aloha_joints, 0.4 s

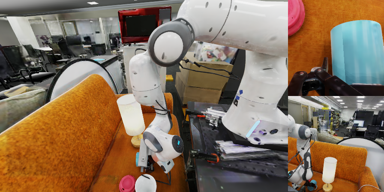R joints 8 78 1 -109 -152 141 -31, 422 8 31, 50 -23 -83, 10 -94 32, 88. Camera 293 443 718, 23 -86 -46, -97 -24 -4
[0.134, 1.367, 0.022, -1.899, -2.657, 2.456, -0.545, 1.00]

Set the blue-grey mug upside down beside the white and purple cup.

[0.133, 1.358, 0.021, -1.905, -2.656, 2.460, -0.549, 1.00]
